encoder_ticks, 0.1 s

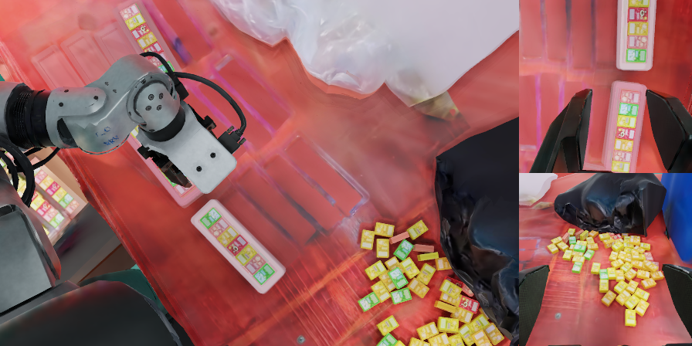R joints 46 -16 12 -47 4 1 6, 166 -139 171, 93 18 -32, 19 -98 2, 82. L joints -3 63 3 -39 4 49 -79, 182 184 134, 9 -40 -91, -97 -25 1, 39. Camera 165 7 933, 10 17 -98, 87 -50 0
2570,1867,2183,1517,2089,2055,2111,82,2008,2763,2086,1603,2097,2607,1151,39

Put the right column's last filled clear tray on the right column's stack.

2570,1867,2183,1517,2089,2055,2111,82,2003,2763,2084,1608,2098,2607,1152,40
